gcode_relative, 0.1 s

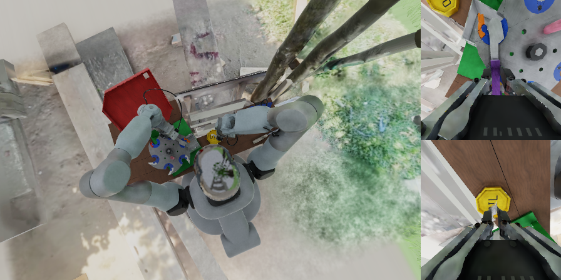R 252 -106 490, 8 14 -99, -87 49 0, 11. L 338 148 551, -14 -8 -99, -55 83 2, 19. Camera 51 23 1626, 17 -7 -98, -37 -93 0

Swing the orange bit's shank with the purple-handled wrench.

T1 G91 G1 X0.0 Y0.0 Z0.0 A0.0 B0.0 C0.0 S0.0
T2 G91 G1 X1.0 Y-2.0 Z0.0 A0.0 B-0.2 C-2.0 S0.0
